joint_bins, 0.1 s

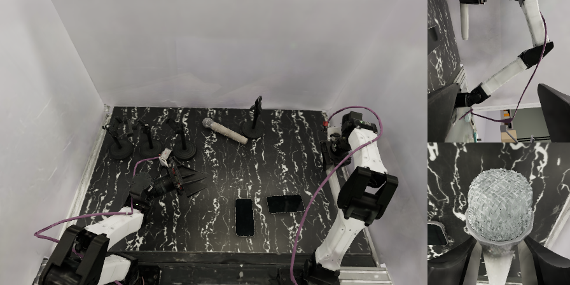R joints -19 121 108 -68 -4 -23, 391 -440 105, 16 1 -99, 8 -100 1, 38. L joints -18 77 24 56 45 -89, 262 65 227, 44 -90 5, -9 1 100, 90. Camera -82 36 943, 57 -1 -82, 1 -100 2

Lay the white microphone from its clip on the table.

128 130 125 131 128 129 0 128 129 128 129 128 128 254
